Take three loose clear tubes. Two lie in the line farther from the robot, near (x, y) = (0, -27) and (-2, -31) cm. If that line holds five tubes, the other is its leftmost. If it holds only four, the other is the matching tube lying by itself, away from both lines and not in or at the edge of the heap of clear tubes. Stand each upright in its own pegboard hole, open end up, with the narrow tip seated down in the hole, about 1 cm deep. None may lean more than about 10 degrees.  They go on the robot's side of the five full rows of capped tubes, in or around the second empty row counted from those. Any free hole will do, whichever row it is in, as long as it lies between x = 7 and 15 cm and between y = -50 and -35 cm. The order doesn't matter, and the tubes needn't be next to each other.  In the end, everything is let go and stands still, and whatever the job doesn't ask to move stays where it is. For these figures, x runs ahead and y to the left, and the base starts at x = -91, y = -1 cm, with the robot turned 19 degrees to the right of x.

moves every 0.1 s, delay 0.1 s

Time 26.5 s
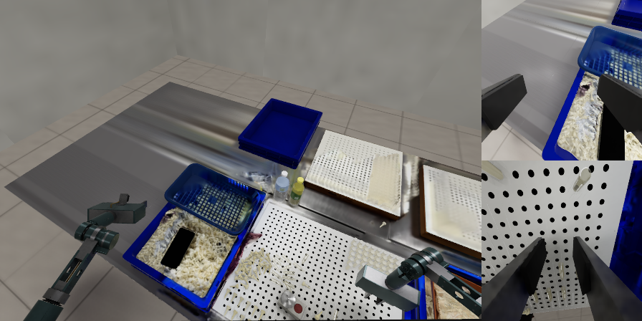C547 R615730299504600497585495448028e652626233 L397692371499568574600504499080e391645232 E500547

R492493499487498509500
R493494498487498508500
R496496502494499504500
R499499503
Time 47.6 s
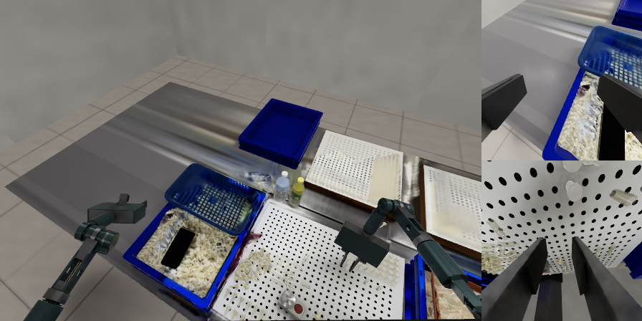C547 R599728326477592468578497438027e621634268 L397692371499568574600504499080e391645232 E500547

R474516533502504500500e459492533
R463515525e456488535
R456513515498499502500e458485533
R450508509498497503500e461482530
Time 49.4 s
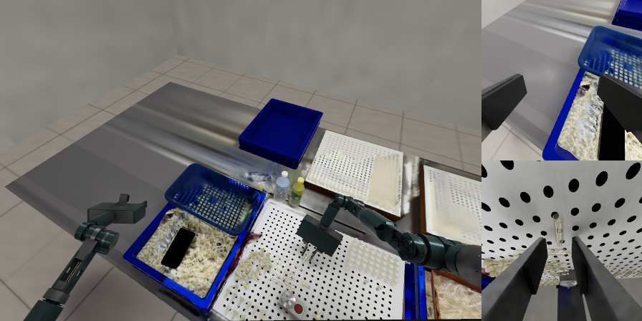C547 R568740339474591467579500438027e592619297 L397692371499568574600504499080e391646232 E500547

R500504501
R499503501
R500505500
R500504500
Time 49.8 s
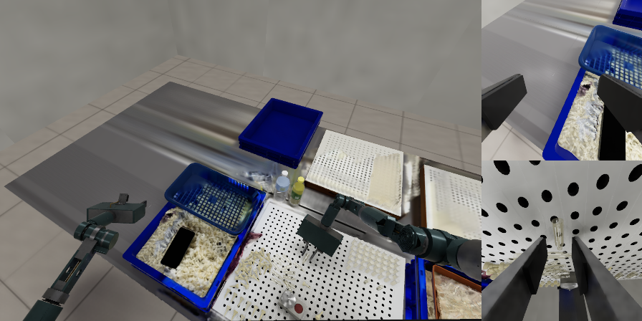C547 R568741339474591468578500437027e592617299 L397692371498568574600504499080e391646232 E500547

R499504501
R500506500
R500505500
R500505501
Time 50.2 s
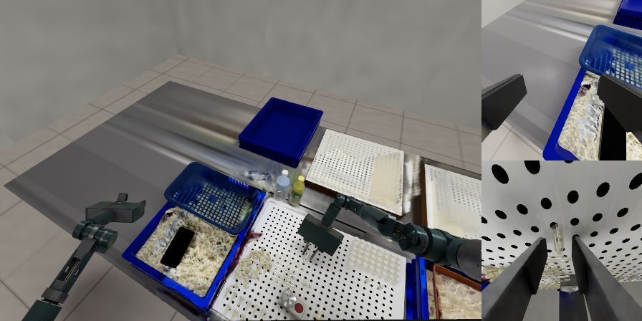C546 R571738342474591468578500437027e594614302 L398688373498568573600504500080e393643234 E500547

R499503500
R500504500
R500504500
R499505500
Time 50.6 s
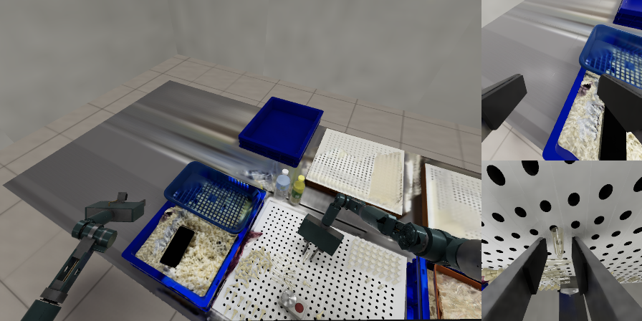C546 R571738343474591468578500437027e594614303 L398687373498568573600504499080e393643234 E500547

R499504500
R499503500
hold
hold
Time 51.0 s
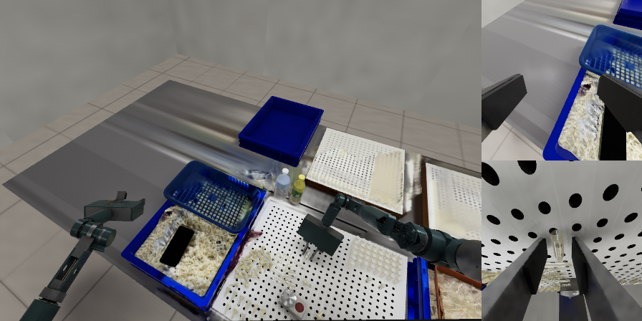C546 R568740345474591468578500437027e592615305 L396687376498568573600504500080e391644237 E500547

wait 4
R500502500
R498503499
R498502499500500500482
R499501499500500500482
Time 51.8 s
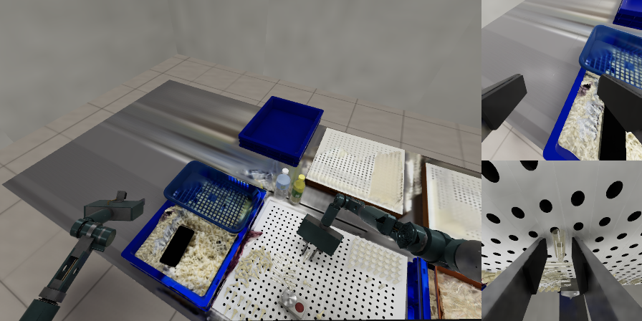C546 R568740345474591468578500437020e592615305 L396687376498568573600504500080e391644237 E500547

R500501500500500500494
hold
hold
hold
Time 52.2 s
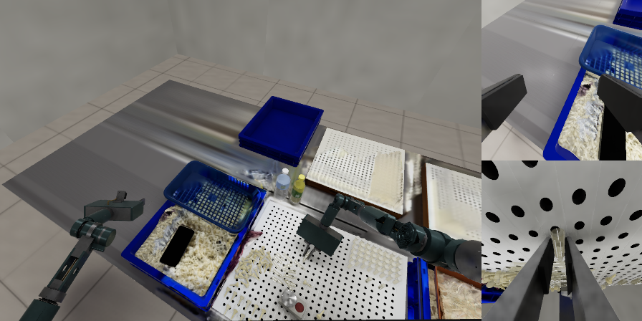C546 R568740345474591468578500437011e591617303 L396687376498568573600504500080e391644237 E500547

R501493500504500497500
R505491502506501494500
R503491497506499495500e491538446 L500498499
R496490493509499493500e491536444
R500485497513500489500 L500502500
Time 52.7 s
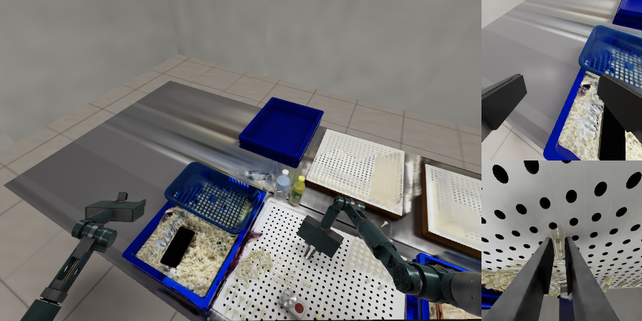C546 R571737343480595476577500437011e590628284 L399687373498568573600504499080e393643235 E500547

R502485500516499489500 L499502500
R503489497515499489500
R504491497514500489500
R504494496514500489500
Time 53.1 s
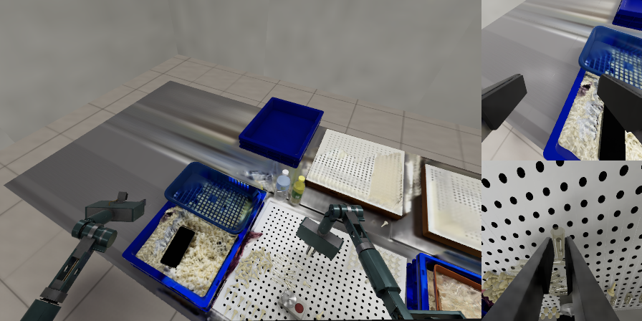C546 R572731343497600498578501437011e588638262 L399687374498568574600504499080e393643235 E500547

R504495496515500488500
R505495495515500488500
R506495494514500489500
R505495494514500489500
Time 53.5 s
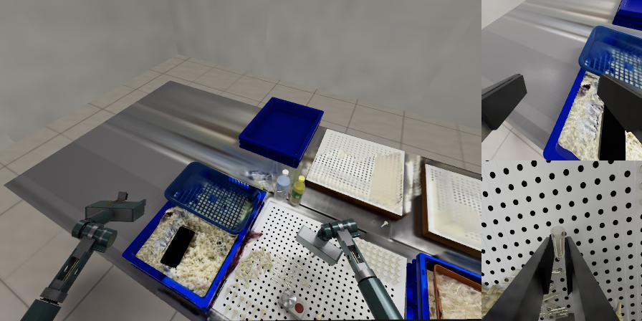C546 R575729342515597521578501437011e588642247 L399687374498568574600504499080e393643234 E500547

R505496494513500488500
R505495494513500489500
R504494495514500490500
R506495495514500489500
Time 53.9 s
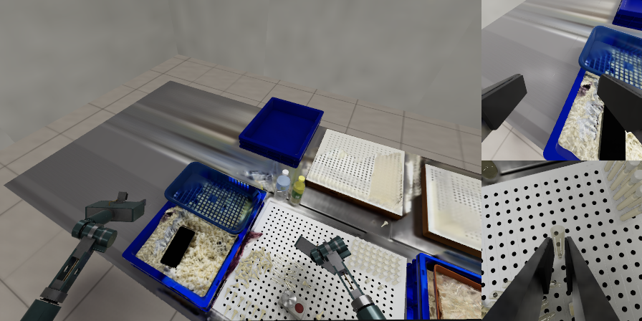C546 R578726341531585541578502437011e587642235 L399687374498568574600504499080e393643234 E500547

R506495494514500488500
R505494495514500488500
R503496494513500490500
R503496496512499491500e505499498
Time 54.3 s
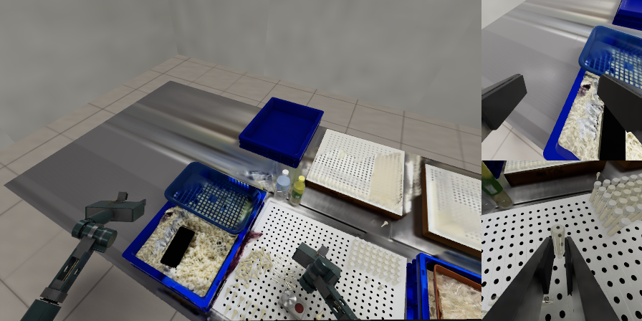C546 R581723340545567559578503437011e585641228 L399687374498568574600504499080e393643234 E500547

R502497498506499495500e506500501
hold
hold
hold
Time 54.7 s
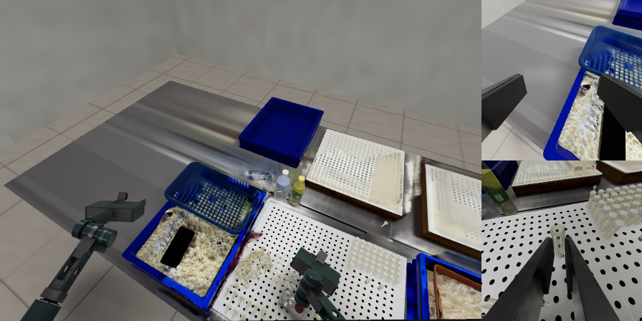C546 R580723338548560564579503438011e586641226 L399687374498568574600504499080e393643234 E500547

hold
R507502495501501499500e503500498
R525509483503502496500e512500492
R544515470505503493500e522500486
R555517460506502491500e529499481
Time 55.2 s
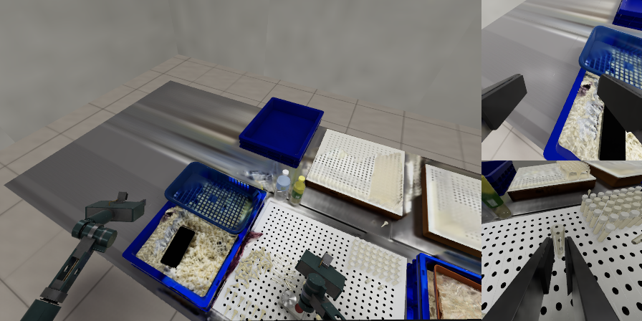C546 R588725335552555565577503436011e590641225 L399687373498568574600504499080e393643234 E500547

R555514461506500491500e531497481
R545509468506499494500e526497484
R527505479504499496500e517497490
R511502491e507499497
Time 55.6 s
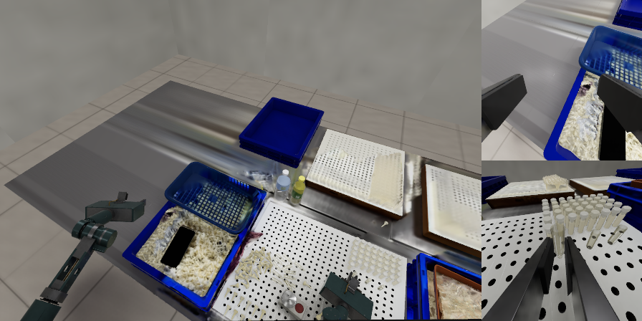C546 R609730320558543569577500436011e601641218 L399687374498568574600504499080e393643234 E500547

R502500498
hold
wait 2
R499501500
R498503500
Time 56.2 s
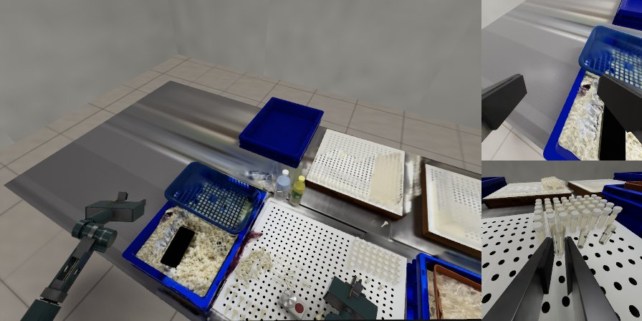C546 R611730318558542570577499436011e602640217 L399687373498568574600504499080e393643234 E500547

R498503500500500501500
R498502500
R499501500
R499502500
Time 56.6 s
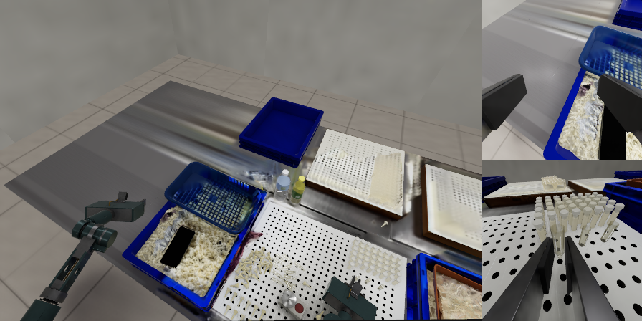C546 R610732318558542570577500436011e602641218 L399687373498568574600504499080e393643234 E500547

R499503500
R500503500
R500502500
hold
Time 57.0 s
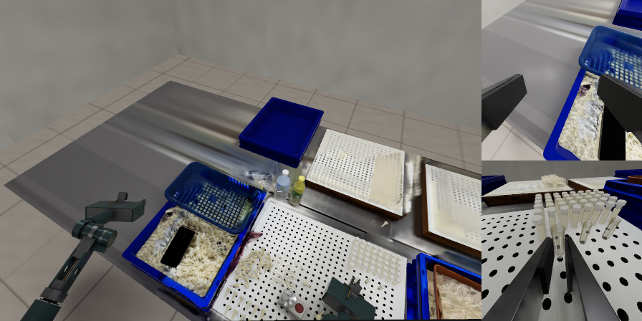C546 R610733318558542570577500436011e601641219 L399687373498568574600504499080e393643234 E500547

hold
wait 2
R500501500
R500503500
R499503501
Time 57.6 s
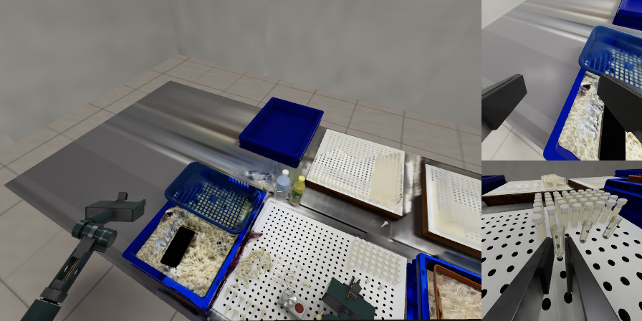C546 R610734318558542570577500436011e601641219 L399687373498568574600504499080e393643234 E500547

R499503501
R500503500
R500503500
R500502500
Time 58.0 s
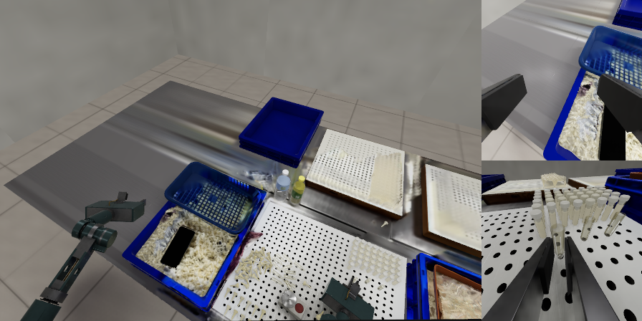C546 R610735318558542570577500436011e600641221 L399687373498568574600504499080e393643234 E500547

R500502500
R500503500
R500504500
hold
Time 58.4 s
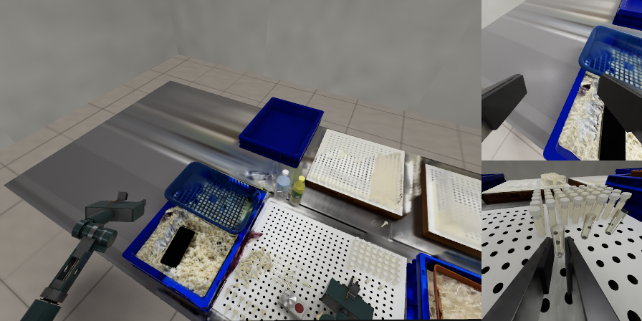C546 R610736318558542570577500436011e600641222 L399687373498568574600504499080e393643234 E500547

R500501500
R500503500
R500502500
hold
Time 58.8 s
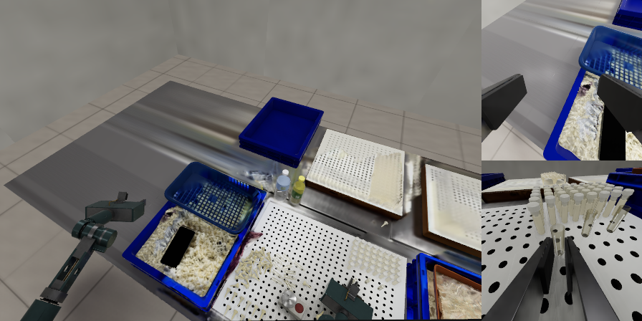C546 R610738318558542570577500436011e599641223 L399687373498568574600504499080e393643234 E500547

hold
hold
hold
R500500500500500500524
R500500500500500500524
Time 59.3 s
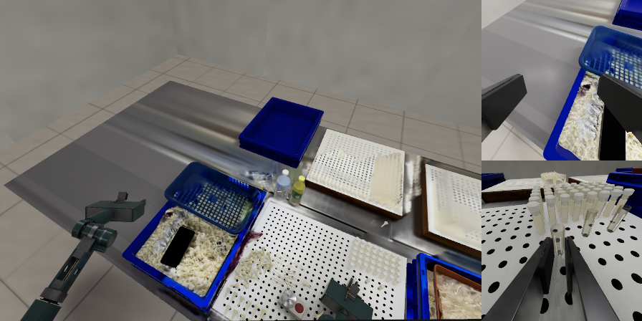C546 R610738318558542570577500436019e599642223 L399687373498568574600504499080e393643234 E500547

R500499500500500500507
hold
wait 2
R496492495
R492484491
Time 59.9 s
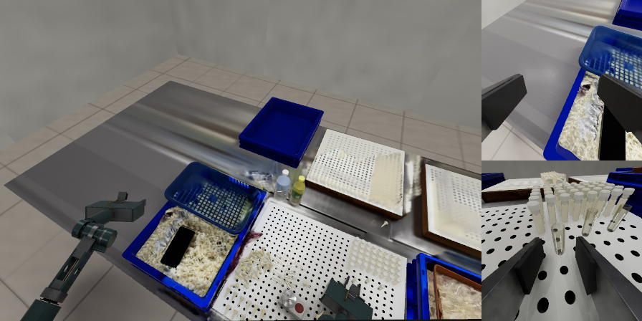C546 R610737319558542570577500436035e599641222 L399687373498568574600504499080e393643234 E500547

R488477484
R485471480
R486473480
R488478484
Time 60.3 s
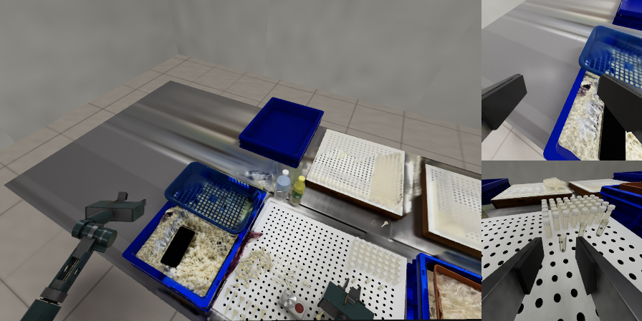C546 R604727312558542570577500436035e600639212 L399687373498568574600504499080e393643234 E500547

R494489491
R498497497
hold
hold
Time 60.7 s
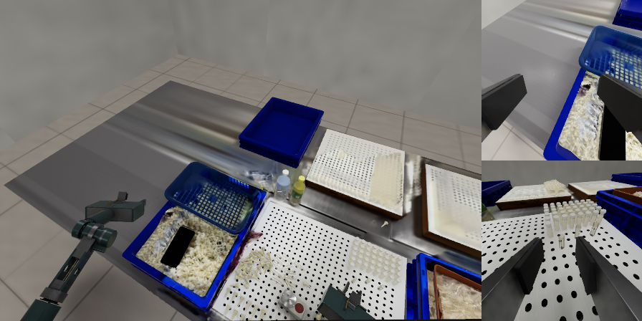C546 R602723309558542570577501436035e601637207 L399687373498568574600504499080e393643234 E500547

hold
hold
hold
hold
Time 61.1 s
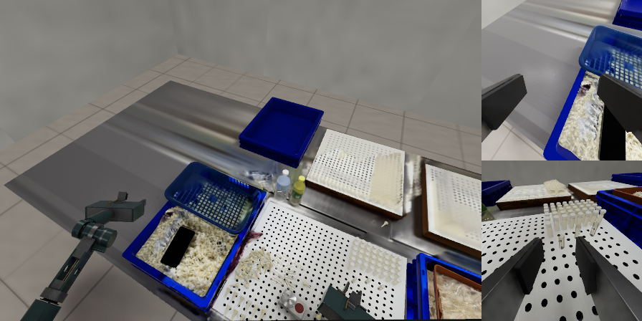C546 R602723309558542570577501436035e601637207 L399687373498568574600504499080e393643234 E500547

hold
hold
hold
hold
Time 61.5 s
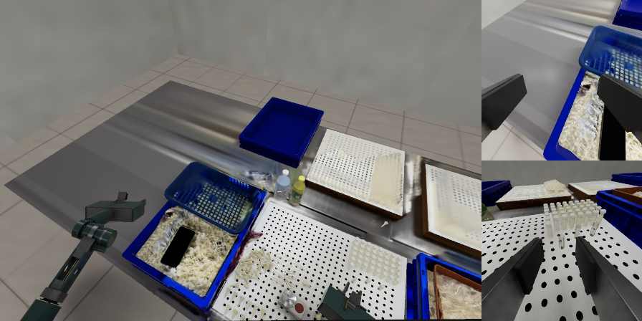C546 R602723309558542570577500436035e601637207 L399687373498568574600504499080e393643234 E500547

hold
hold
hold
hold
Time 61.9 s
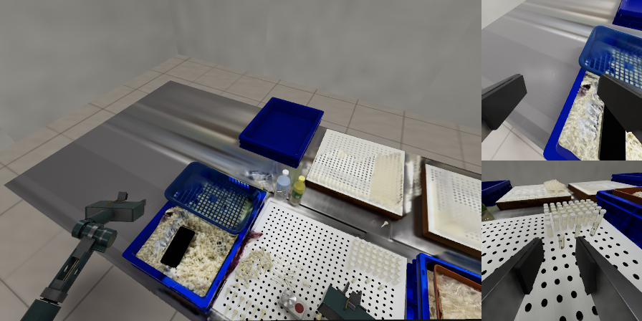C546 R602723309558542570577500436035e601637207 L399687373498568574600504499080e393643234 E500547

done
